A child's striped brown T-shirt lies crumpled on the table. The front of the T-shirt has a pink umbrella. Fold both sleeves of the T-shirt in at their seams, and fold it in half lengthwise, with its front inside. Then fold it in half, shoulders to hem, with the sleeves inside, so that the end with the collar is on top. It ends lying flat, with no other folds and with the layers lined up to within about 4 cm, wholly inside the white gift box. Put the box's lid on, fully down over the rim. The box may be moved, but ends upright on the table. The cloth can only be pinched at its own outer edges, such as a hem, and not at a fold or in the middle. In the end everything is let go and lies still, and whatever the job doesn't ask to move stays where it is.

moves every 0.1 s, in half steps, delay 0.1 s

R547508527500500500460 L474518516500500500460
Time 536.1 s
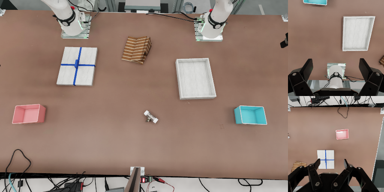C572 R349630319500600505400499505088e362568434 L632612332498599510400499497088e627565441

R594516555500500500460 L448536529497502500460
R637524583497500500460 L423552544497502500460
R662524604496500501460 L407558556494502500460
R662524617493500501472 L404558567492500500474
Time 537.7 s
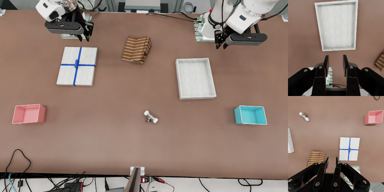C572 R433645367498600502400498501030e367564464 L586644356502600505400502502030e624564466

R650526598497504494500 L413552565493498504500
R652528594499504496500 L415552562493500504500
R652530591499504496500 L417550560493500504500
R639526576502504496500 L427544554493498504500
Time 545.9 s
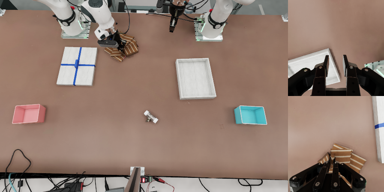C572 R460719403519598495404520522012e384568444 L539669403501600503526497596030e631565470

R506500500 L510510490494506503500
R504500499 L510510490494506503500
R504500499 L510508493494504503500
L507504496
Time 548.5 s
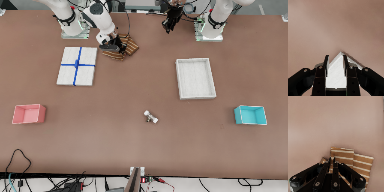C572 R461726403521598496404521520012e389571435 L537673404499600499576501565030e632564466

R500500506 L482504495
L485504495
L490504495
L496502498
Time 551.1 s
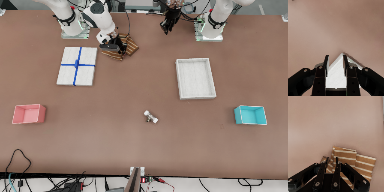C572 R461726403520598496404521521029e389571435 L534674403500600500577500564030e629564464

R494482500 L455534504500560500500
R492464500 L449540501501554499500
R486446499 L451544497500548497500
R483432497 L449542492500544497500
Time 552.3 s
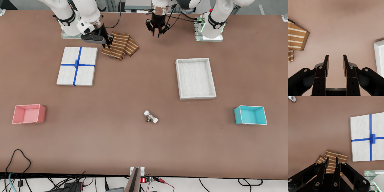C572 R440693392507600498401507514029e370565470 L517687408499600500595501469030e614564452

R447354440502480509500 L439542493501546499500
R458372446504482507500 L449532492501532499500
R476404459504484504500 L461524493501518499500
R488426470503486503500 L469518493501510499500
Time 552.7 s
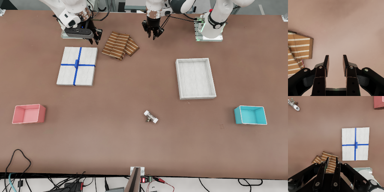C572 R429674384501600499400501508029e366566479 L512692408500600500585500448030e608566449

R502450482503488500500 L473516495
R510464490501490499500 L476516495
R513472493503492497500 L476516495
R514474495503492497500 L476516495
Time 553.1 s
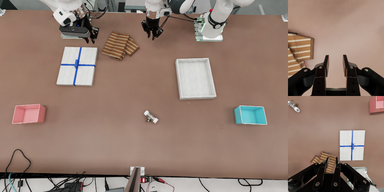C572 R427670382498600499400498506029e366566479 L511692407500600500584500445030e607566448

R514474495502492496500 L479516495
R516474494502492496500 L483514497
R513476493502494496500 L490510498
R513482496 L496504498
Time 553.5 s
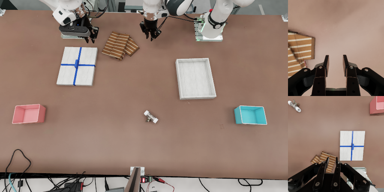C572 R427668381499600499400499504029e366566479 L508694407500600500583500445030e604567446

R511492500
R508502503 L504494499
R508506506 L506492497
R507508505 L507494499
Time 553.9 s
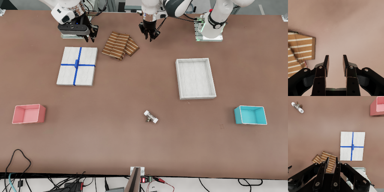C572 R428665381500600499400500503029e365566479 L507695407500600501583500444030e603567445

R503508503 L507494499
R501508501 L506494500
R500506500 L507494502
L506494503
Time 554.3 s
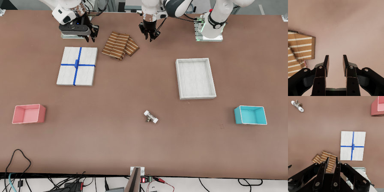C572 R428666381500600500400500502029e365566478 L507694406500600501583500445030e603567445

L506496503
L507498502
L508500503
L508502503
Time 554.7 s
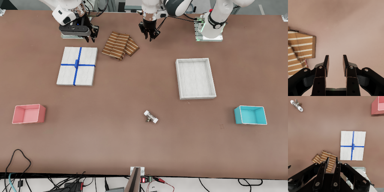C572 R428667381500600500400500502029e365566478 L507693406500600500583500445030e603567446

L507502502
L504502502
hold
hold
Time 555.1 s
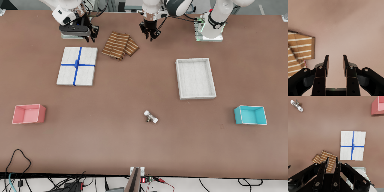C572 R428666381500600500400500502029e365566478 L508694407500600500583500445030e604567446

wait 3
L464532517500506500500
L431566534500512500500
L399598550500518500500
L376626557503520500500
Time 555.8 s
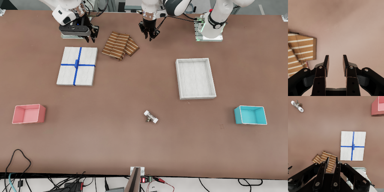C572 R428666381500600500400500502029e365566478 L506696409500600499581500442030e601568445

L378638548504516499500
L388640535504512499500
L417636517503508497500
L442628505
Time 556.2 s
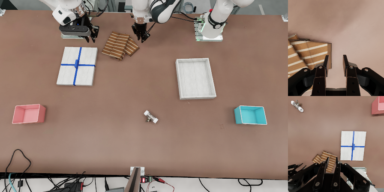C572 R429667381500600500400500503029e365566478 L493712417499600499576500435030e587575439

L460610498
L472594493
L476570492
L481554491
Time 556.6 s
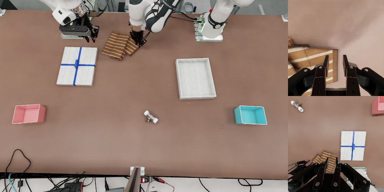C572 R429667381500600500400500503029e365566478 L489726419500600501575501433030e578583434

L481536491
L482528492
L482522492
L482522492
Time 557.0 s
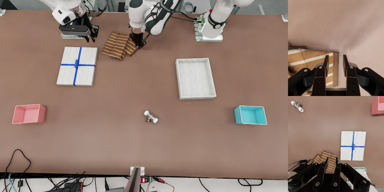C572 R428666381500600500400500503029e365566478 L489729419500600501575501433030e576585433

L485522492
L485524492
L486522494
L489518497
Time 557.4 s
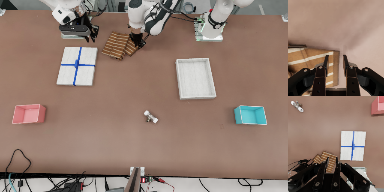C572 R428666381500600500400500503029e365566478 L488730418500600500575500434030e575585433

L493512498
L496504498
hold
L501494499
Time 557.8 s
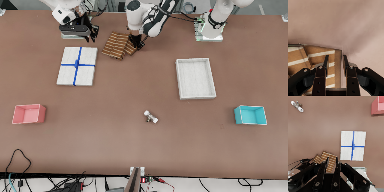C572 R428666381500600500400500503029e365566478 L487733418500600500575500434030e573588433

L503494500
L506494500
L506494500
L506494500
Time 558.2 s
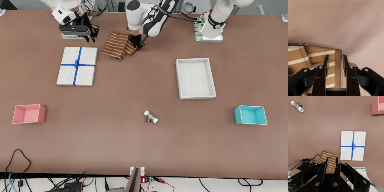C572 R428666381500600500400500503029e365566478 L486733418500600500575500434030e573588433

L506496500
L506496500
L506496500
L506496500
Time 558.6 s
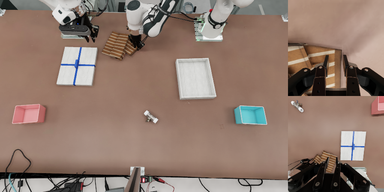C572 R428666381500600500400500503029e365566478 L486733418500600500575500434030e573588433

L506496500
L506496500
L506496500
L507498502
L507498502
L506500503
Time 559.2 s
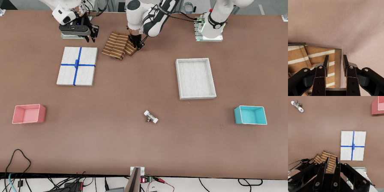C572 R428666381500600500400500503029e365566478 L486732417500600500575500434030e573587433

hold
hold
hold
hold
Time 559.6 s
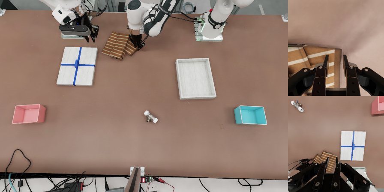C572 R428666381500600500400500503029e365566478 L487732417500600500575500434030e573587433

hold
R492500459 L497500500501500501470
R482500419 L497500500501500501470
R476500394 L497500500501500501472
R474502380 L497500503501500501488
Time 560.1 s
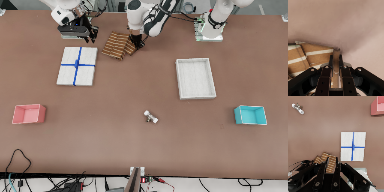C572 R428666378501600499400501505029e366566477 L487732417500600500575500434012e573587433

R477506396504494504500 L497500503500500500489
R484506414503492506500 L497500503500500500489
R490506442503492506500 L497446503496484501489
R492502461500492506500 L496390501493468501490
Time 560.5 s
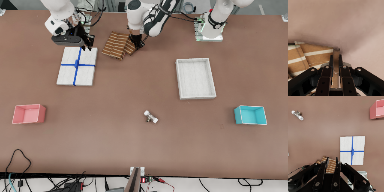C572 R426666367503600500400503506029e368564468 L487732417500600500575500434012e574586433

R490500471500492506500 L496344501489452502490
R485498475498492507500 L504314504486444502490
R484500477498492507500 L508320509484434504490
R485500478498492507500 L512340510487428507490
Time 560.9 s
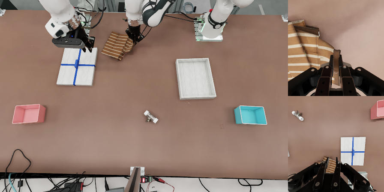C572 R426666365503600500400503506029e369564466 L484712417498600494588500453012e581579438

R488502481500494506500 L512368508487420509490
R492502486 L511388500487414512490
R498502491 L507400496485410514490
L504402496484410515490
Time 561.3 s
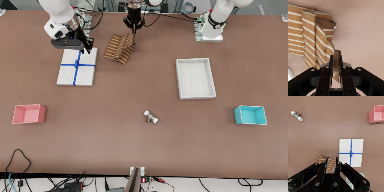C572 R424666363500600499400500503029e369564464 L484691418495599486600504493012e593571446

L503398497484408515490
R500498506 L499394499485408516490
R498498507 L493388495485410516490
R497498506 L489386494487410518490
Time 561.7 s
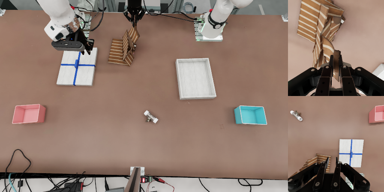C572 R425667362500600500400500503029e369564463 L485677418495597476591514538012e599568450

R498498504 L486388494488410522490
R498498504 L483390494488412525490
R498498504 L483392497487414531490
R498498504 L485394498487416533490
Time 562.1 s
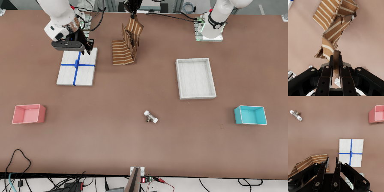C572 R424667362500600500400500503029e369564463 L484661418496594467562528573012e603567452

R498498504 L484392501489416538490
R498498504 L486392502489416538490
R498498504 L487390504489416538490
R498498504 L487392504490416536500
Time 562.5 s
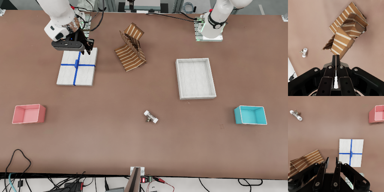C572 R424667362500600500400500503029e369564463 L483646417493591459518542589002e606566454

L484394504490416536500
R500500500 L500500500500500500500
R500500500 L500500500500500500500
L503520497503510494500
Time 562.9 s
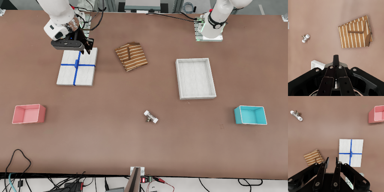C572 R424666362500600500400500503029e369564463 L483635418493588453484546588000e607566455

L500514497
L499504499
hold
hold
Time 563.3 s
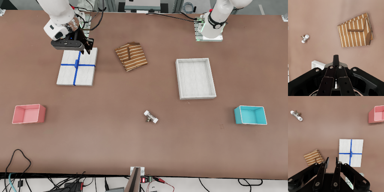C572 R424666362500600500400500503029e369564463 L483637418493588453486546588000e607566455

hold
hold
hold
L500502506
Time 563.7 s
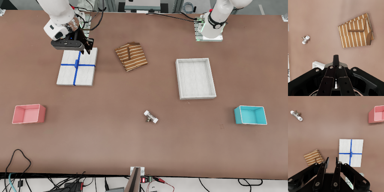C572 R424666362500600500400500503029e369564463 L483637417493588453488546588000e608566455

L500502508
L500502508
L498502507
hold
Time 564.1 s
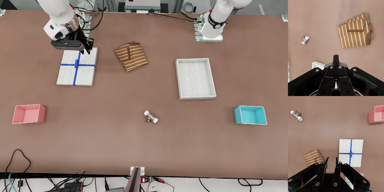C572 R424666362500600500400500503029e369564463 L483637417493588454488545588000e608566455

hold
hold
hold
L492546497506526492528
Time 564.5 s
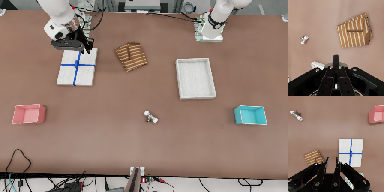C572 R424666362500600500400500503029e369564463 L483637418493589454488545589000e608566455

L483594494510554485528
L479636489515574478526
L479662484518582475514
L478670482518584472500
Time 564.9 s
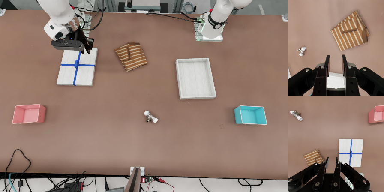C572 R424666362500600500400500503029e369564463 L481648418488592462515540591027e607566454

L472670485519586474500
L467670487519586474500
L464668490519588474500
L464668490519588474500
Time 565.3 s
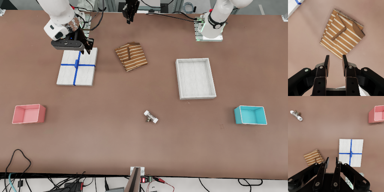C572 R424666362500600500400500503029e369564463 L479672415487597478559526577028e599568449

L462668491519588474500
L456664494521586475500
L449660495521584475500
L449650498519568480500
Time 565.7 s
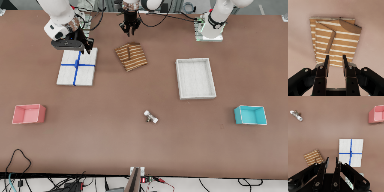C572 R424666362500600500400500503029e369564463 L477695413494599491590510543028e586575442

L453640500518552484500
L463622504512532489500
L472606505509518495500
L477586505506508497500
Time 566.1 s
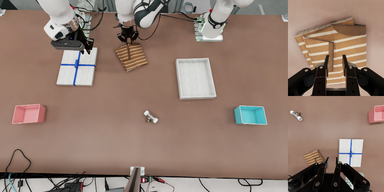C572 R424666362500600500400500503029e369564463 L474715413500600499598500519028e574586434

L480572502
L483552499
L483540497
L485528495
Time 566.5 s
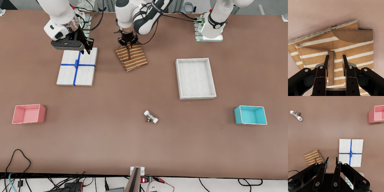C572 R424666362500600500400500503029e369564463 L473725414501600501598499518028e570591431

L485520495
L486516494
L486514494
L486514494
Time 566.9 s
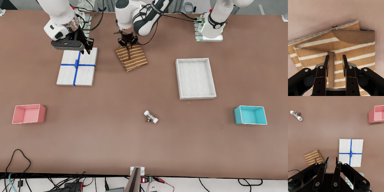C572 R424666362500600500400500503029e369564463 L473726414501600501598499518028e569592431

L487516495
L489514497
L492512500
L494508500
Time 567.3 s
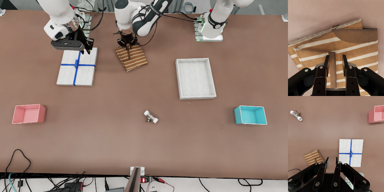C572 R424666362500600500400500503029e369564463 L472727413500600500599499515028e568593430

hold
hold
L506498503
L506498503
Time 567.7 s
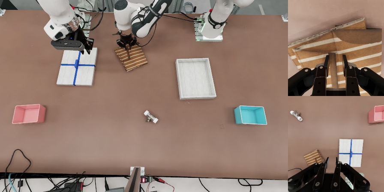C572 R424666362500600500400500503029e369564463 L471728413500600501599500516028e568594429

L507498502
L506498500
L506498500
L506498500
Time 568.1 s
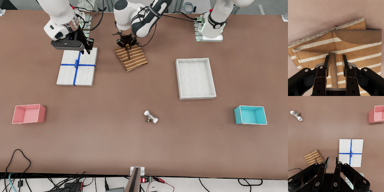C572 R424666362500600500400500503029e369564463 L471728413500600501599500516028e568594429

L506498500
L504498502
L504498502
L504498502
L503498500499500499472
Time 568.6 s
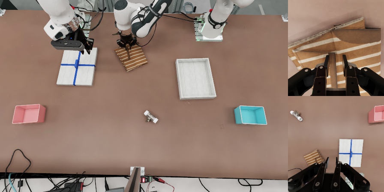C572 R424666362500600500400500503029e369564463 L471728413501600501599499516028e568594429

L503498500499500499472
L503498500499500499474
L503498500500500500489
L500498500499500501489
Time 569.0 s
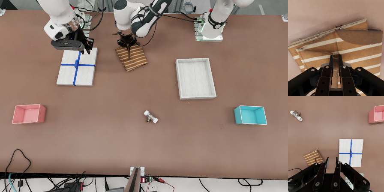C572 R424666362500600500400500503029e369564463 L471728413501600501599499516012e568594429

L500498500499500501489
hold
hold
hold
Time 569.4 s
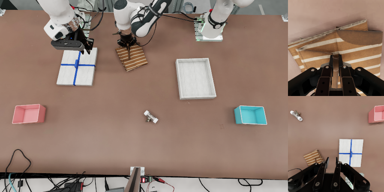C572 R424666362500600500400500503029e369564463 L471728413501600500599499516012e568594429

hold
hold
hold
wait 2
L499464501504500502490
